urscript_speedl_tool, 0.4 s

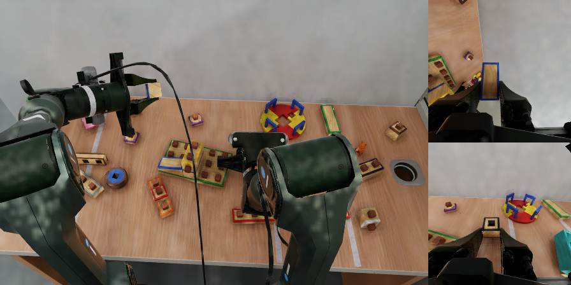R 93 675 467, 3 50 86, 100 -1 -3, 31. L -139 535 523, 68 41 61, -8 -78 62, 31. Camera 712, 0 81 58, 100 0 0

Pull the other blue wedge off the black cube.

speedl(in_tool([0.144, 0.012, -0.069, 0.04, 0.30, 0.25]), a=5) # right
rq_move(255) # right
speedl(in_tool([0.000, 0.000, 0.000, 0.00, 0.00, 0.00]), a=5) # left
rq_move(255) # left
